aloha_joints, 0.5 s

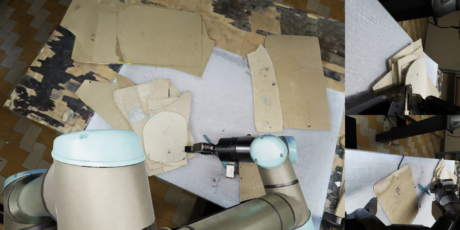R joints 38 -85 117 -83 -62 -60, 386 -377 135, 3 74 -67, 3 67 74, 87. L joints 35 -46 78 -64 -77 -81, 422 41 41, -28 81 -51, -17 48 86, 4. Camera 326 61 767, 25 11 -96, 40 -92 0
[0.605, -0.801, 1.361, -1.125, -1.338, -1.416, 0.05, 0.661, -1.487, 2.049, -1.447, -1.077, -1.043, 0.99]

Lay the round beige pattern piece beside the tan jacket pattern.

[0.600, -0.745, 1.262, -0.807, -1.291, -1.476, 0.00, 0.661, -1.487, 2.049, -1.447, -1.077, -1.043, 1.00]
